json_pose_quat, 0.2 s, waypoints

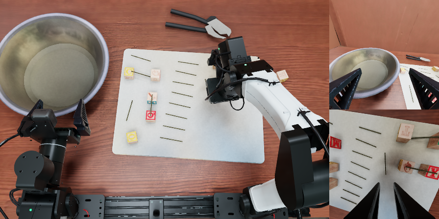R 319 -173 72, 21 11 -97, 18 -98 -7, 27. L 243 241 189, 100 -4 -9, -3 -100 8, 100. Camera 16 -7 856, 31 -1 -95, -1 -100 1
{"right": {"position": [0.319, -0.173, 0.072], "rotation": [0.045, -0.989, -0.084, -0.109], "gripper": 0.027}, "left": {"position": [0.243, 0.241, 0.189], "rotation": [0.040, 0.738, 0.017, 0.674], "gripper": 0.100}}

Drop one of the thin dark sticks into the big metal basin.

{"right": {"position": [0.341, -0.167, 0.073], "rotation": [0.025, -0.993, -0.090, -0.076]}}
